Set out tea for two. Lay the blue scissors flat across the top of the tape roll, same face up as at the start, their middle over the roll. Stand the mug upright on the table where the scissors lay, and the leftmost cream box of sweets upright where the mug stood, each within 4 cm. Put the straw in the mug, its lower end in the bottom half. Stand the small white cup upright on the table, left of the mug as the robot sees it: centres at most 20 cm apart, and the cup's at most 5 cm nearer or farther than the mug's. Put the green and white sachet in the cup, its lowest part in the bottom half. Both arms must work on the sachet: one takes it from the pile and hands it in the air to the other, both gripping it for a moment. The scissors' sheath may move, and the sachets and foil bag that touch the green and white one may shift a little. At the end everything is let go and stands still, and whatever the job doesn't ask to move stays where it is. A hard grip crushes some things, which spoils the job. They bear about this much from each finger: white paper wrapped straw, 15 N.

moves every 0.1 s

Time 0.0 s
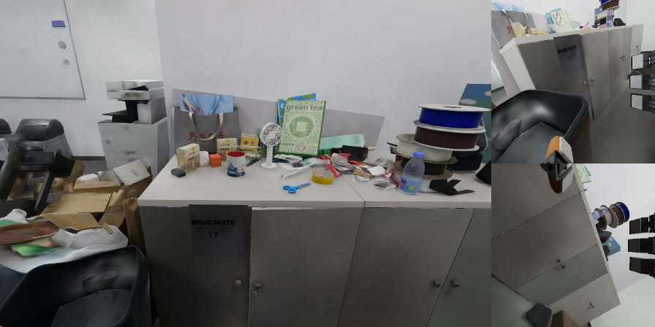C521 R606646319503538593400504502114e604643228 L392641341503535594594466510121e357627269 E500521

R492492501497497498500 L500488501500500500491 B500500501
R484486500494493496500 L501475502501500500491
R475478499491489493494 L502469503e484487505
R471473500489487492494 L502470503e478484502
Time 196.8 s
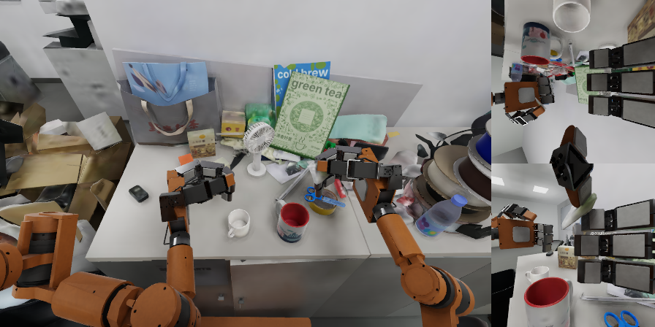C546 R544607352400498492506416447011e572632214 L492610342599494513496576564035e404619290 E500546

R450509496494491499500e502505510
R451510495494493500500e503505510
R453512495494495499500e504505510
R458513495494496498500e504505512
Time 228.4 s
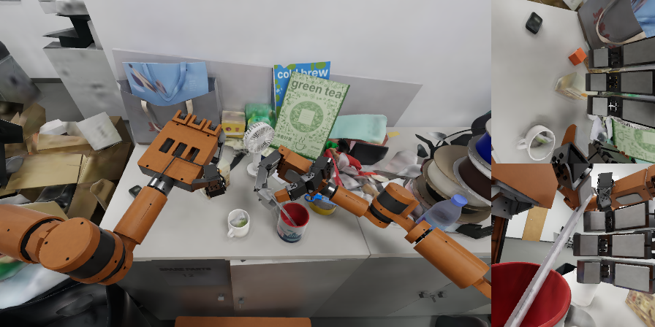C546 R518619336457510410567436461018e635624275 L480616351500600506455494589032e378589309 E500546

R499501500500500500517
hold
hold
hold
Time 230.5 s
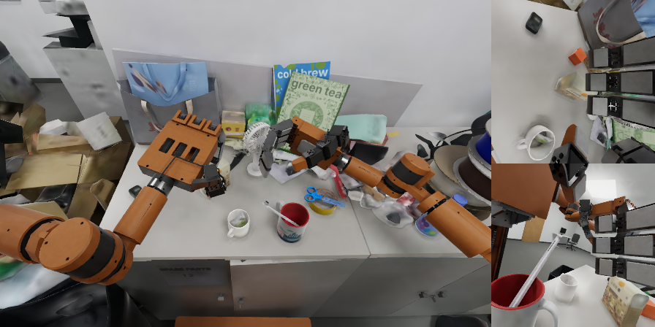C546 R527605351457510410567437461049e638615285 L480616351500600506455494589032e378589309 E500546

hold
hold
hold
hold
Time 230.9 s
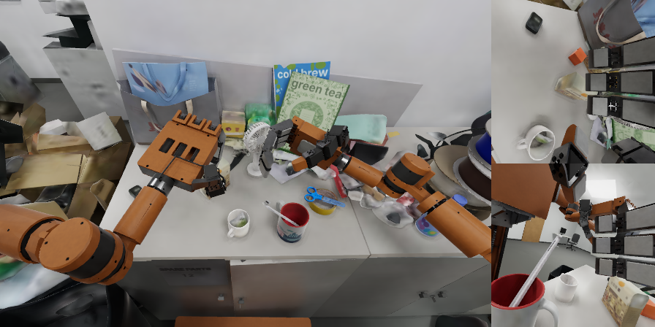C546 R527605351457510410567437461049e638615285 L480616351500600506455494589032e378589309 E500546

hold
hold
hold
hold
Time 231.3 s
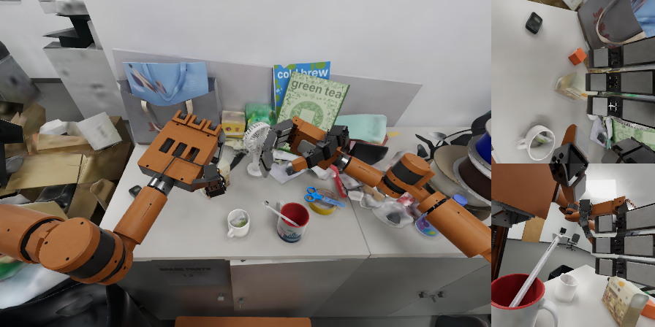C546 R527605351457510410567437461049e638615285 L480616351500600506455494589032e378589309 E500546

done
